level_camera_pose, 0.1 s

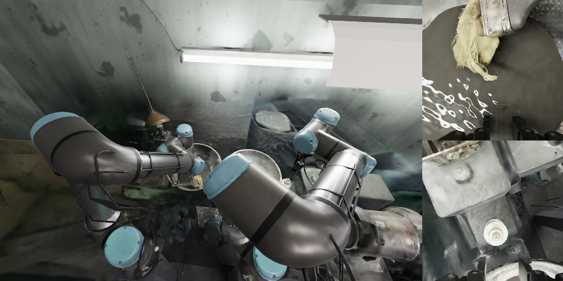R 427 684 483, 0 100 -1, -48 0 -88, 40. L -111 865 585, 0 100 -1, -95 0 -32, 27. Camera 847, 2 73 69, 100 -2 0
R607671371500600499452500412040 L472716396500600499405500468027

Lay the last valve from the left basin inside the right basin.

R607671371500600500452500412040 L472717396500600499405500468024
